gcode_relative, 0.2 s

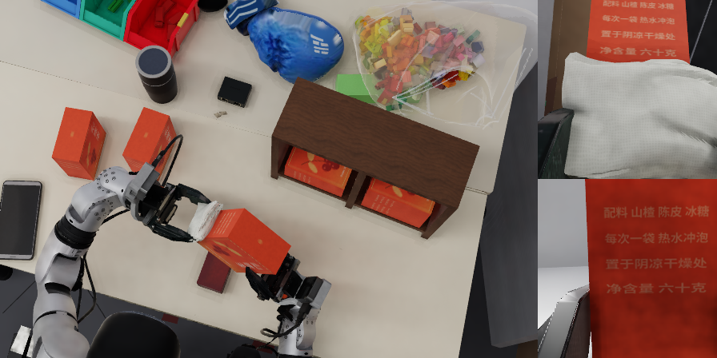R 249 -97 240, 21 54 82, 97 -18 -13, 49. L 271 3 272, -13 -96 26, -97 18 16, 55. Camera 42 -174 1392, 28 8 -96, 30 -95 0

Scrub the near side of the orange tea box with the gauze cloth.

T1 G91 G1 X0.0 Y-0.1 Z0.0 A0.1 B-0.1 C-0.1 S6.6
T2 G91 G1 X1.5 Y8.2 Z0.8 A0.0 B0.0 C0.0 S14.7
